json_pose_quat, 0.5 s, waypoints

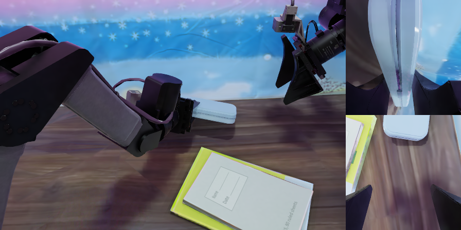R 437 -221 123, -4 77 -64, 97 -13 -21, 86. L 448 -17 59, 86 -30 -41, 39 -15 91, 27. Camera -110 38 532, 75 -1 -66, -2 -100 0
{"right": {"position": [0.437, -0.221, 0.123], "rotation": [0.345, -0.708, -0.563, -0.250], "gripper": 0.086}, "left": {"position": [0.448, -0.017, 0.059], "rotation": [0.439, 0.689, 0.482, 0.316], "gripper": 0.027}}

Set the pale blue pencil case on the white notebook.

{"right": {"gripper": 0.087}, "left": {"position": [0.452, -0.018, 0.064], "rotation": [0.444, 0.686, 0.480, 0.319], "gripper": 0.000}}
